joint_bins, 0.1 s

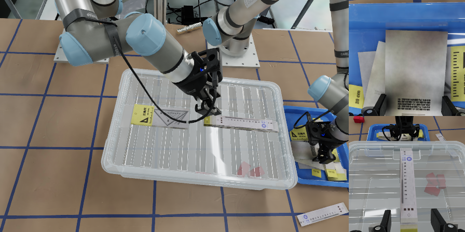R joints 114 -70 90 -134 -55 -53, 520 170 285, 6 65 -76, 100 -9 0, 56. L joints -55 -119 -106 -40 93 -230, 563 615 17, 3 8 -100, -99 11 -2, 73. Camera 870 7 830, -49 6 -87, 2 100 6

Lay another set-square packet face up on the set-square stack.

128 125 121 136 128 131 255 128 134 131 120 128 128 179
